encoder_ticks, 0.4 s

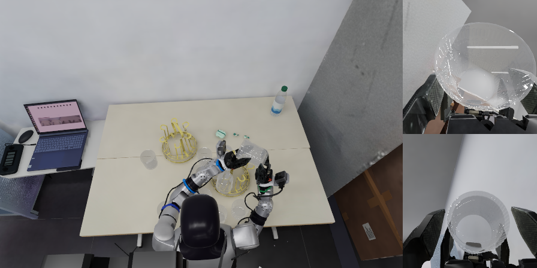R joints -19 -11 -42 -33 95 24 23, 243 -232 375, 45 14 88, 84 -39 -37, 81. L joints -73 -1 -35 18 -91 8 -26, 265 -187 381, 0 -78 62, -83 35 43, 75. Camera -129 -6 1128, 55 -1 -83, -6 -100 -3
1837,1927,1575,1667,3124,2320,2309,81,1217,2032,1650,2257,1017,2143,1753,75

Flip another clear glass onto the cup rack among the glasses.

1824,1934,1564,1666,3132,2337,2295,55,1217,2033,1648,2257,1017,2142,1754,58
